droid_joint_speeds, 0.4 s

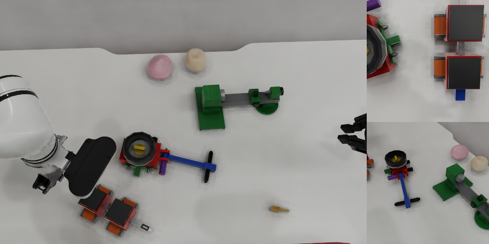R joints 16 63 -117 -72 122 58 -81, 359 -273 191, 30 59 -75, 89 -45 0, 16. L joints -53 -78 151 86 115 70 -122, 333 270 104, 9 16 -98, -87 49 0, 0. Camera 95 37 796, 45 -2 -90, -5 -100 0

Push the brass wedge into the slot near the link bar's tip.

[0.00, 0.00, 0.00, 0.00, 0.00, 0.00, 0.00, 0.74, -0.01, 0.03, -0.01, 0.04, -0.02, 0.02, -0.01, 1.00]
